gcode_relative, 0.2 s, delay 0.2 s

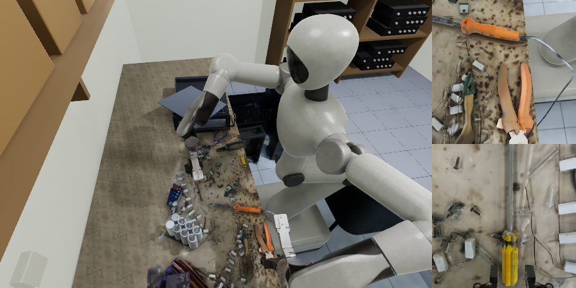R 470 -44 50, 0 8 -100, 99 10 1, 28. L 236 411 118, -1 -43 -90, -100 3 -1, 48. Camera 468 596 990, -11 -65 -75, -99 16 0

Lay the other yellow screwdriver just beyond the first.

T1 G91 G1 X0.5 Y0.0 Z-5.0
T2 G91 G1 X0.0 Y0.0 Z0.0 A0.0 B0.0 C0.0 S48.8
